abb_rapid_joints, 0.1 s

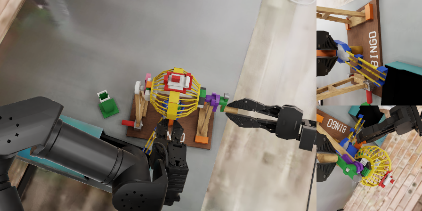R joints 5 -52 4 -105 -20 -18 56, 438 -159 168, 33 90 -29, 85 -15 50, 17. L joints -108 23 -126 -134 -52 24 -80, 410 6 130, 73 -8 -68, 20 98 9, 12. Camera 154 42 1013, 33 0 -94, -1 -100 0
T_ROB_R: MoveAbsJ [4.9,-51.8,3.7,-105.4,-19.8,-18.4,55.6], vmax, fine, tool0;
T_ROB_R: g_MoveTo 17.0;
T_ROB_L: MoveAbsJ [-107.9,22.5,-126.0,-133.7,-51.9,23.6,-80.1], vmax, fine, tool0;
T_ROB_L: g_MoveTo 12.3;

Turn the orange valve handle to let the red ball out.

T_ROB_R: g_MoveTo 11.2;
T_ROB_L: MoveAbsJ [-106.3,28.1,-127.0,-136.6,-56.2,27.5,-75.5], vmax, fine, tool0;
T_ROB_L: g_MoveTo 11.6;
